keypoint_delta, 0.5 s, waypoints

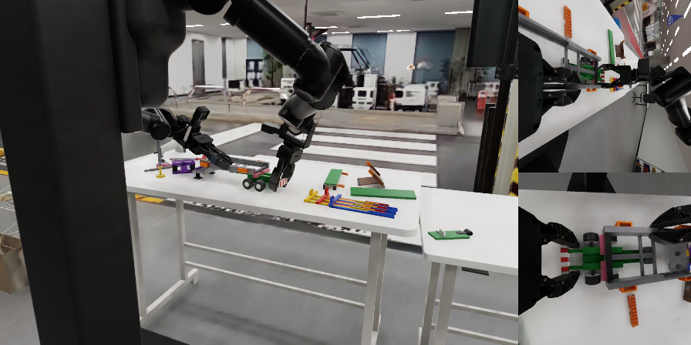R 67 400 1245, -28 95 16, 55 2 84, 58. L -115 333 1292, 76 47 -44, -50 0 -87, 12. Camera 412, 0 27 96, 100 0 0

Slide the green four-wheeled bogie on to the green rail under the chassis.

R500500500493500489507501511 L500500501506500509494500487
